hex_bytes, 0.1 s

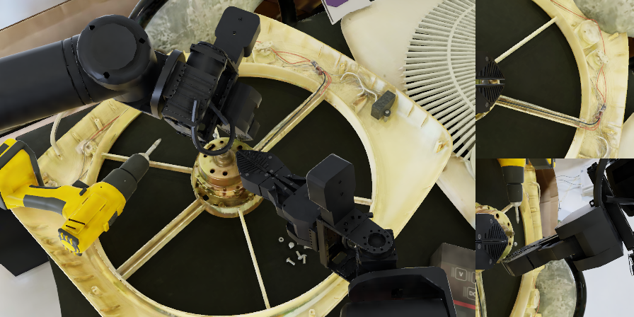R 21 714 383, -63 36 69, 75 4 66, 0. L 13 731 449, 15 94 31, 90 0 -43, 6. Camera 848, 1 88 48, 100 -1 0

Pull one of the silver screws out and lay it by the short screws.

800800800800800800FFF8147FB7E1800800800FFF
